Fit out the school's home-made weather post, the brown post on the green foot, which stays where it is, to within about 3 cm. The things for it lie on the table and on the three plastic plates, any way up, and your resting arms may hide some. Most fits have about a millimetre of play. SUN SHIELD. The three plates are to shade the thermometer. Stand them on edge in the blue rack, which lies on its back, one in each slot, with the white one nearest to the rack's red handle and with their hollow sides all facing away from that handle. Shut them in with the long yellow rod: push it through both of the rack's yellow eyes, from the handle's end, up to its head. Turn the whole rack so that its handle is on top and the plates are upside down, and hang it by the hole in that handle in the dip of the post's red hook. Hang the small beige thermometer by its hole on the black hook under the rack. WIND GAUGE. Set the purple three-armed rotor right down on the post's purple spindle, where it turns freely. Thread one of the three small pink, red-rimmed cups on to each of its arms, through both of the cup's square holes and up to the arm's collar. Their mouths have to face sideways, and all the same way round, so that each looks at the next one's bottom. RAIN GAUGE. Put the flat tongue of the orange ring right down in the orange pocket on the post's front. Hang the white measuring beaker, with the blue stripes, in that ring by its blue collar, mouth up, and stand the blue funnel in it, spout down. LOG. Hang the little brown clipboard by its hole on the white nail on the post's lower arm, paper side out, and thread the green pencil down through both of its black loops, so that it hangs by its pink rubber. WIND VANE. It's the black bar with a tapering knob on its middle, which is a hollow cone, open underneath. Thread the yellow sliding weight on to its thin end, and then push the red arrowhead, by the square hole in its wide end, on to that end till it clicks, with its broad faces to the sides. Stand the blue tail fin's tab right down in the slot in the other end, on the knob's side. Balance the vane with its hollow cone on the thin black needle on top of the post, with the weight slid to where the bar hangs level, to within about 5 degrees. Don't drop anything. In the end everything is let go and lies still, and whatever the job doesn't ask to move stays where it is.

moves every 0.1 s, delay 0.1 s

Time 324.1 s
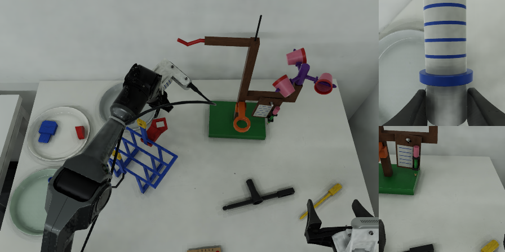C560 R575675302503534594600497498087 L476695386497589546572534439027

L513483498508518519490
L512483498508518520490
L512481498509517520490
L512480499509517520490
L512479499509517520490
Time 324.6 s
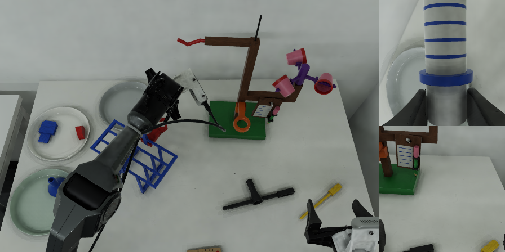C560 R575675302503534594600497498087 L484691383490584553545551427027

L511478500510517521490
L511478499510516521490
L511478499510515521490
L511477500510515522490
L511476500511515522490
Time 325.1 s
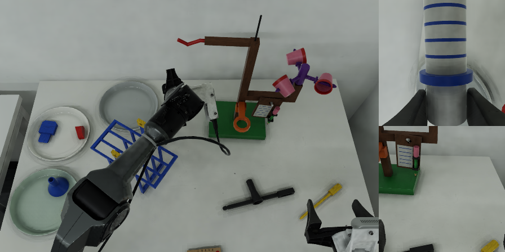C560 R575675302503534594600497498087 L491687380485577562514564424027

L510476499511514523490
L509476499511514523490
L510477499510514524490
L509479500510513524490
L510481500510513525490
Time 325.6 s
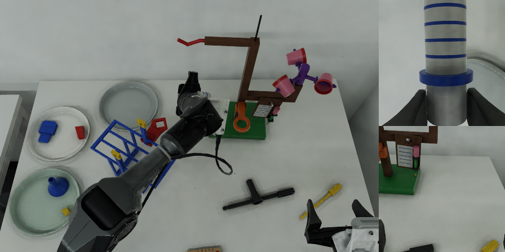C560 R575675302503534594600497498087 L498682378482567572481569431027

L509485500510512526490
L509486500510512527490
L509485499510511527490
L509482499511511527490
L509480499511511527490
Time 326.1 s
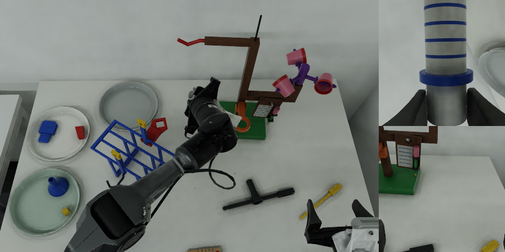C560 R575675302503534594600497498087 L506679375481556581450565443027

L508479499511510527490
L508478499511510527490
L510478499512510527490
L511478498512511527490
L513478498512511527490
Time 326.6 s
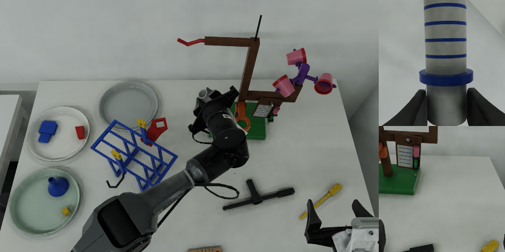C560 R575675302503534594600497498087 L512674372482544588424551459027

L515477498512511527490
L516476498512511527490
L515477497512511527490
L516473495513511526490
L516468494513511525490
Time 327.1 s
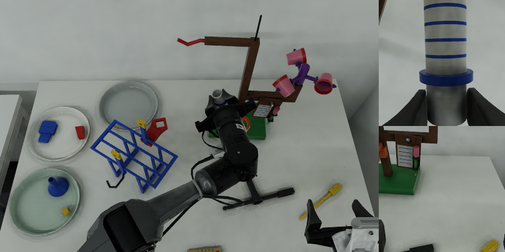C560 R575675302503534594600497498087 L520671369488533594407530478027

L520468493513513524490
L522470492512515523490
L524477491509515519490
L522482492506514515490
L515484494505510511490
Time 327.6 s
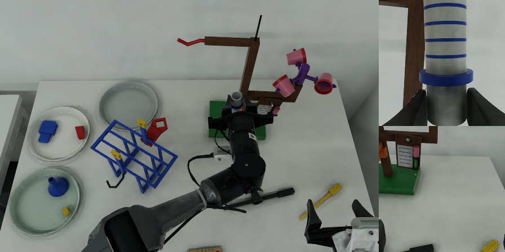C560 R575675302503534594600497498087 L531668365504527596400507502027

L509488497504508508490
L506491498504506506490
L503490500504504505490
L500491502505501505490
L498491503506500504490
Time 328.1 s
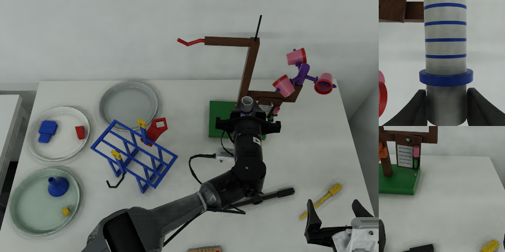C560 R575675302503534594600497498087 L537670363513531594401502513027

L497493504507499504490
L497495504507499503490
L497496505507499504490
L498496505508499504490
L498493505508499504490
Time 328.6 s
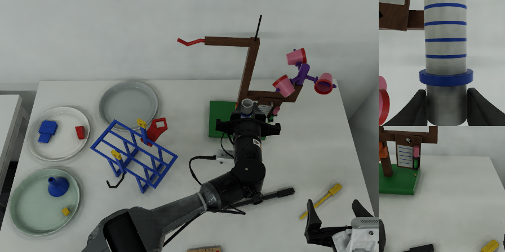C560 R575675302503534594600497498087 L537673362514531594401503514027

L497491505508498504490
L496488504507498504490
L496487504507498504490
L496485504508499504490
L496485504508499504490
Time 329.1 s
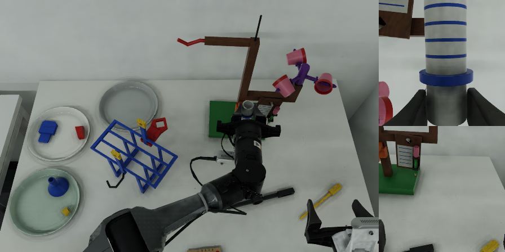C560 R575675302503534594600497498087 L538675363514531594401502514027

L496486503507498503490
L496490502505498502490
L497493502503499501490
L499497501
L499498501
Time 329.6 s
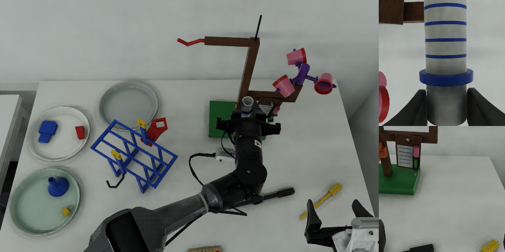C560 R575675302503534594600497498087 L537671364513526596401498514027

hold
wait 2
L499503500
L500506500
L500506500
L500508500499500500490
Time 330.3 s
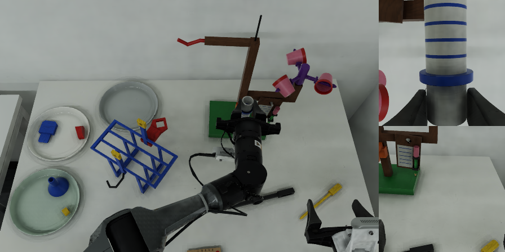C560 R575675302503534594600497498087 L537671364513525596401499513027

L500511500
L500511500499500500490
L501509500
L501507500
L501506500
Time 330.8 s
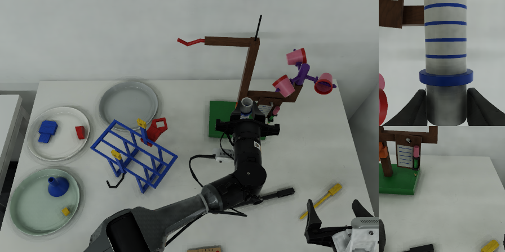C560 R575675302503534594600497498087 L537673364512525596401500513027

L501505500
L501505499
L501505500
L501504500
L501502500
hold
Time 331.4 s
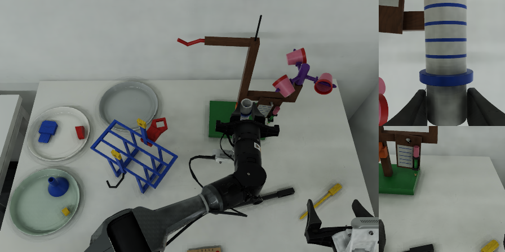C560 R575675302503534594600497498087 L537674364512526596401499513027

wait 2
L500501500
L500503500
L500505500
L500506500
L500506500
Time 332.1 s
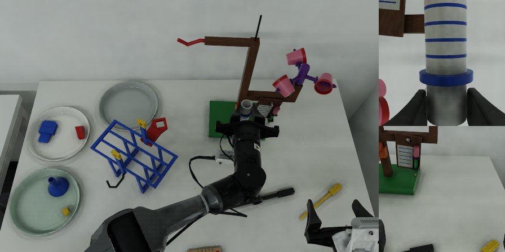C560 R575675302503534594600497498087 L537675364513526596401500513027

L500506500
L500507500
L500509500
L500509500
L499511500
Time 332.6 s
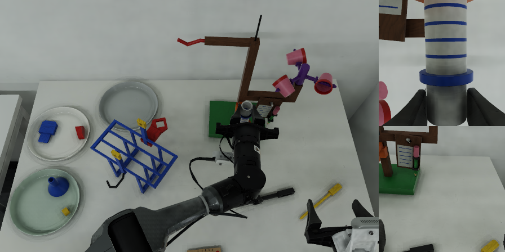C560 R575675302503534594600497498087 L537676363513525596401500514027

L500514500
L500500500500500500490
L500500500
L499496500
L499495500
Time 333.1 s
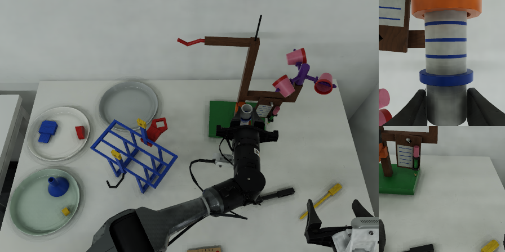C560 R575675302503534594600497498087 L538679363514525596401499514027

L498496501
L498496501
L496497501500498498490
L495499502500496497490
L496502501500497498490
L496504501
L497507501
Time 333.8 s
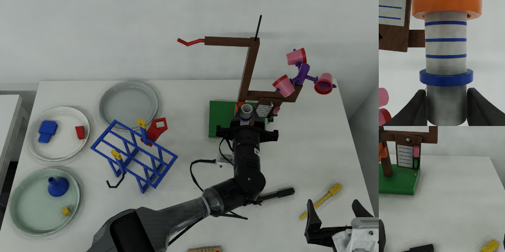C560 R575675302503534594600497498087 L538679363513525596401501514027

L498508501500499501490
L498510501
L498510500
L499509500
L499509500
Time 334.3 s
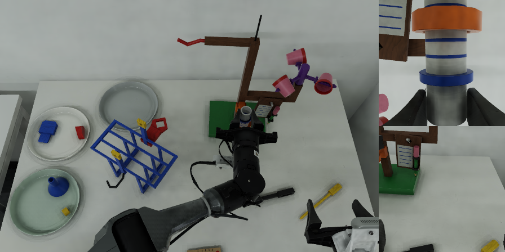C560 R575675302503534594600497498087 L538682363513525596401501513027

L499510500
L499509500
L498509500
L498509500
L498508500
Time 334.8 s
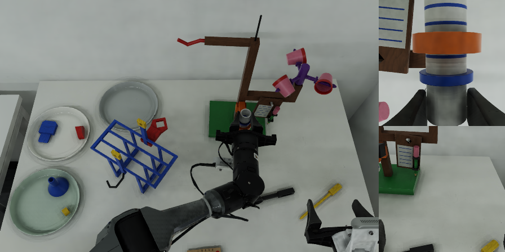C560 R575675302503534594600497498087 L538685363513525596401501514027

L498506500
L498503500
L497501500
L497501500
L497501500
L497500500
L497500500
L498500500
L498499500
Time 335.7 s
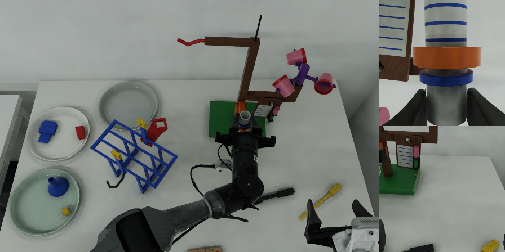C560 R575675302503534594600497498087 L538687363513525596401501514027

hold
hold
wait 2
L498502502
L497503504
L496503504
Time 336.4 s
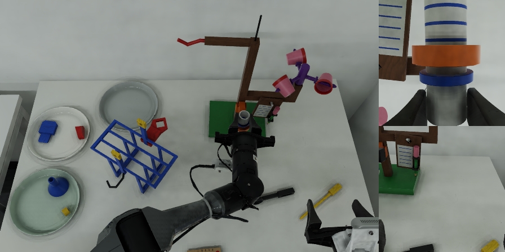C560 R575675302503534594600497498087 L537687363512525596401500513027

L499502502
L501501500
hold
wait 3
L500501501500500499514
L500500501500501499512
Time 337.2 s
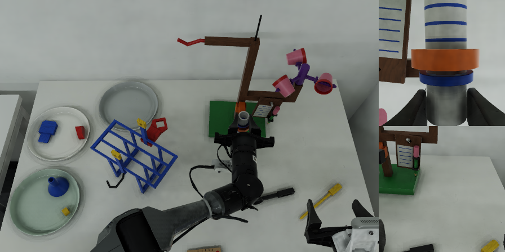C560 R575675302503534594600497498087 L537688363512525596401500513029

L499491488501500499508
L497483474501500498500
L496484474
L499487478
L499495486500500499500
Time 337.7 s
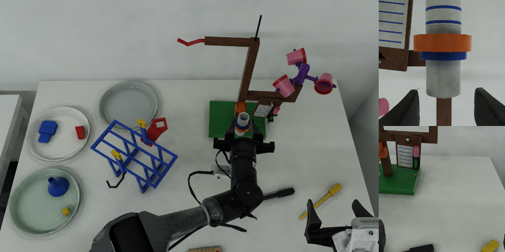C560 R575675302503534594600497498087 L536685358513525596401502513039

L498500489
L498501490
L498500489500499501500
L498499491
L498498494
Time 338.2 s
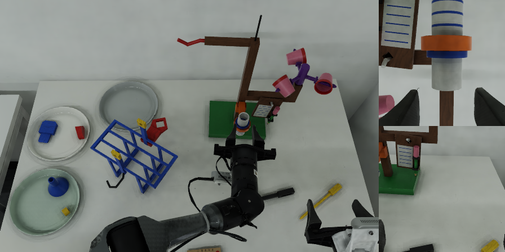C560 R575675302503534594600497498087 L536685354513525596401501514039

L498498496
L497498497
L497498498
L498498498
L498498498
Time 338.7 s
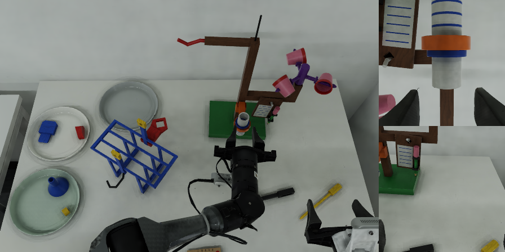C560 R575675302503534594600497498087 L536685353513525596401501513039

L499499499
hold
hold
hold
L486494499497498499500
L473487498495495499500
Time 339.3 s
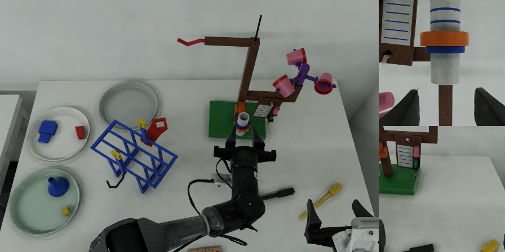C560 R575675302503534594600497498087 L535684353512525596401501513039

L472486498495495499500
L469483499496495499500
L465484499495495499500
L461484499495494499500
L459485501495494499500
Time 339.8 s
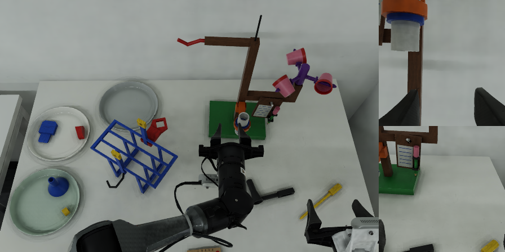C560 R575675302503534594600497498087 L524676350507530595400505506039

L459486502495494500500
L460489503495494500500
L461490504494495500500
L461492505494496499500
L466494505494497498500
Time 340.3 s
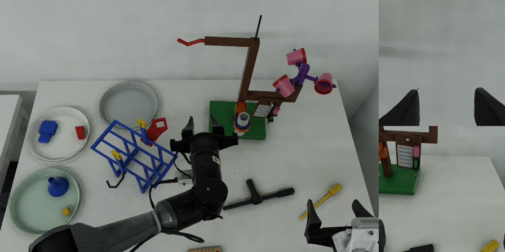C560 R575675302503534594600497498087 L506666351499535594400509496039

L467497505494497497500
L467499505494497496500
L467500505494496496500
L467502505493496495506
L467504505493495493506
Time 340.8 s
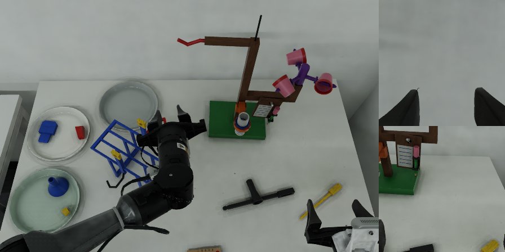C560 R575675302503534594600497498087 L488660352491541591402515484040

L469507505493495493500
L470511504493495491500
L470514504492494490500
L476515504493495491500
L477518504492495492500
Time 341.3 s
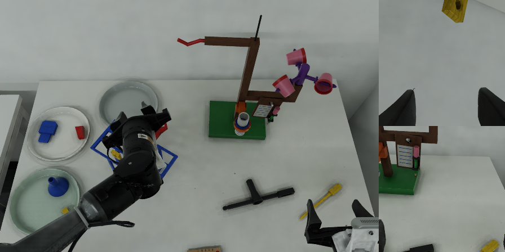C560 R575675302503534594600497498087 L469658351483549585409524468044

L476521503492495492500
L475523503492495492500
L475526501491495493505
L476528500490495494505
L476530498489494495500
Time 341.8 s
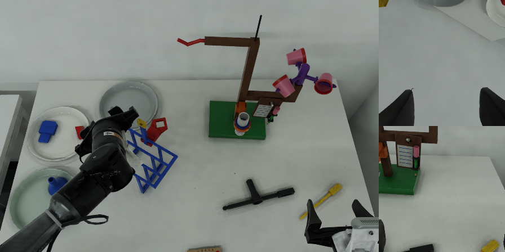C560 R575675302503534594600497498087 L453661348475559577417529452047

L486526501492497496500
L485529500491496496500
L482532499490495495500
L479534498489494494500
L480538498487494494500
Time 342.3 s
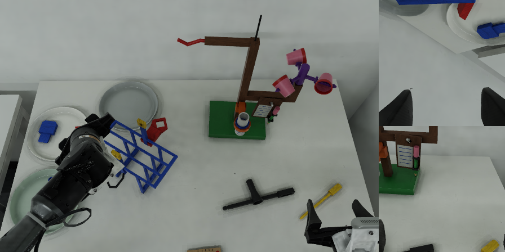C560 R575675302503534594600497498087 L440668344469569566426526438048

L481542499486493494500
L484544500486494495500
L483546500486492493500
L482549500486490492500
L488543502488492493500
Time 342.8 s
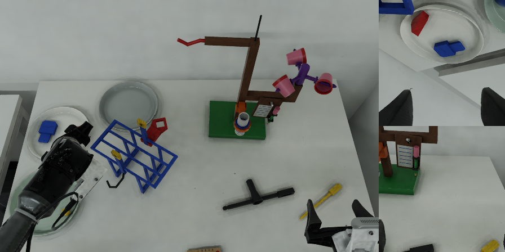C560 R575675302503534594600497498087 L427677339465580549437519424048

L488544501488492492500
L487547500487491491500
L490543501489492492500
L490544500488492491500
L490544500489492490500
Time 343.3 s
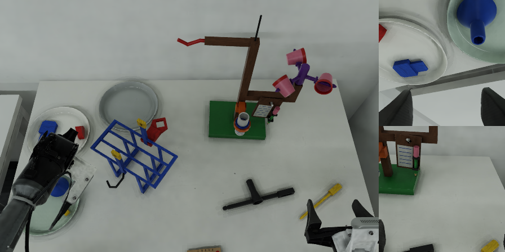C560 R575675302503534594600497498087 L419688335464587532451512414048

L491544499489492490500
L494541500490493490500
L496537502492494491500
L498534503493494491500
L499531504495495492500
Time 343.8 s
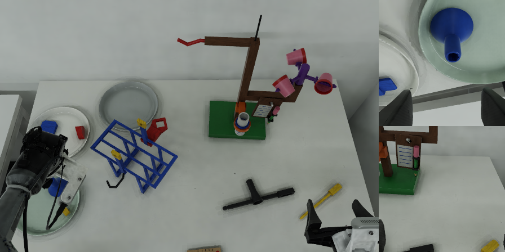C560 R575675302503534594600497498087 L413696332467593518461504408048

L501529504496496492500
L503527505497497493500
L503526505497497493500
L503527505497496492500
L502527504497496492500
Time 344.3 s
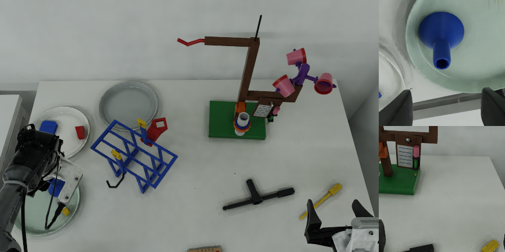C560 R575675302503534594600497498087 L410700331470594512467502406048

L503525505497496492500
L505523506498498493500
L506521507499499494500
L507520508499499495500
L507519508499499495500
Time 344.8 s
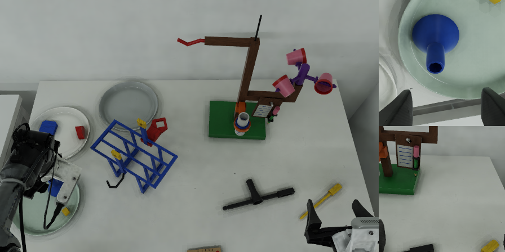C560 R575675302503534594600497498087 L409701330472595510469501405048

L507519508499499495500
L506515507500499496500
L504509504
L502505502
L500502500
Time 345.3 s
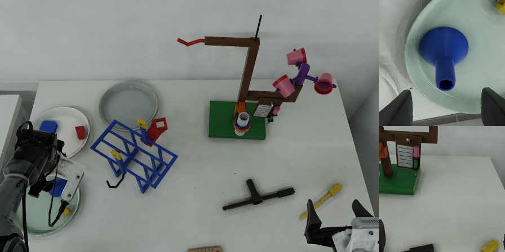C560 R575675302503534594600497498087 L411706332475596509470501405048

hold
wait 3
L499508500500502499495
L497516501500504499495
L495521502500504500490
L494519503500503501493
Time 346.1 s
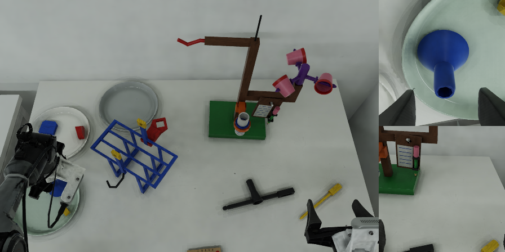C560 R575675302503534594600497498087 L410709331476597509469501405042

L494515503
L495509503
L495507502
L496507502
L496508502
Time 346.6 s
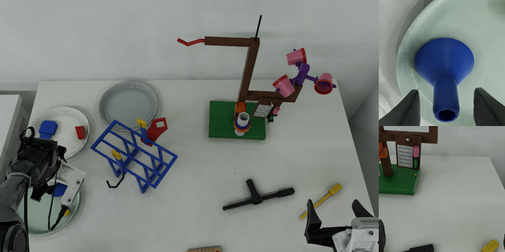C560 R575675302503534594600497498087 L409715332477597509467501405038

L496508502
L496508502
L497505501
L497503501
L498500501500500500500
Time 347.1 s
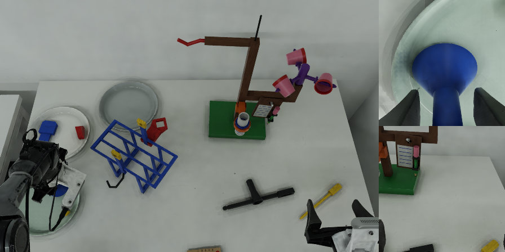C560 R575675302503534594600497498087 L409718332477597509467501406038

hold
hold
L499499502
L500499502
hold
L500498501
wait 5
L500499501501500500471
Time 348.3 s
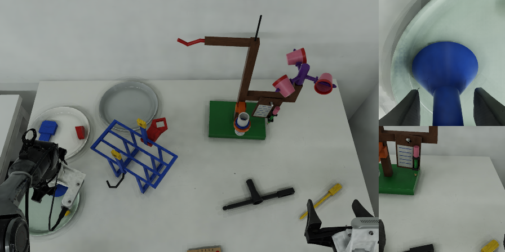C560 R575675302503534594600497498087 L408718333477597509467501406038

L500499502501500500471
L500499501501500500485
L500499501500500500491
L500499501500500500491
L500499500500500500491
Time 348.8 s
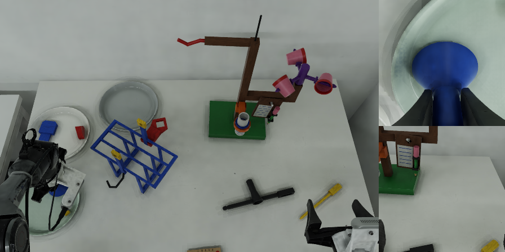C560 R575675302503534594600497498087 L408718333477597509467501406019

hold
hold
R494493506501496497500 L501485500501500500490
R488487512503491495500 L502470499
R488486513503491495500 L502469499
R486485516505490492500 L504470499503495497490
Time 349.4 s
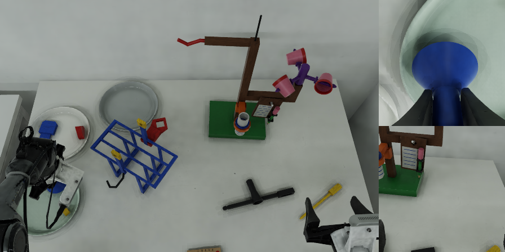C560 R573673303499534594600495503087 L408713334477597511466503406019

R485485518505489489500 L506473499505490495490
R480484520506487485500 L509470500509485492490
R476483520508485483500 L511467501511482491490
R475483520509485482500 L513466503512481489490
R476483519510486482500 L515465505513481488490
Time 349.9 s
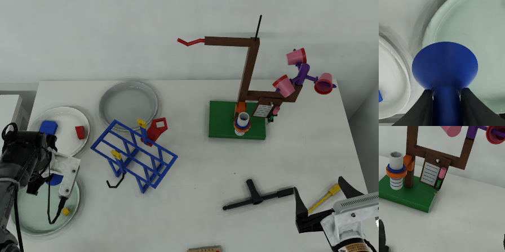C560 R566668310488529595596479519087 L411701334482597518481514403019

R476483519511487482500 L518465506513482486490
R476483518511487481500 L521464508514483485490
R476483517512488483495 L526465509514486484490
R476483515512488484495 L530465511514488484490
R481486511510491489500 L526473510511492487490
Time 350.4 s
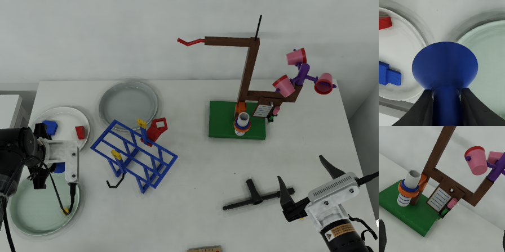C560 R557664318477524594584455531085 L418687336493595530506531405019

R481486511510491489500 L528473513511493486490
R480485511510490488500 L531471515513494484490
R482485509510491489500 L529473515512495485490
R481485509510490489500 L531471517513495484490
R479485510511490490500 L534469521514495483490
